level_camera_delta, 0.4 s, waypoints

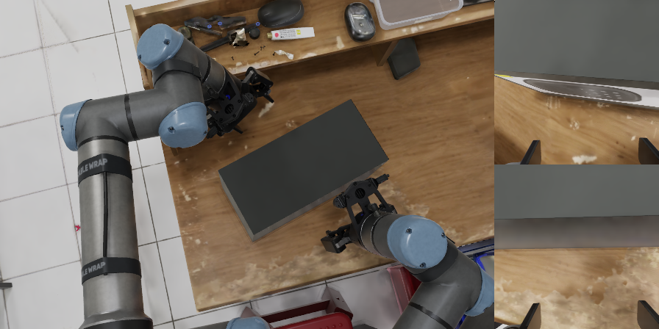R 207 1055 113, -16 97 19, 87 4 49, 87. L 19 1007 334, 52 85 -9, -70 36 -61, 88. Camera 1207, 0 98 22, 100 0 0

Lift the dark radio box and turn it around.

R476506492520501505500 L541552498502524499500
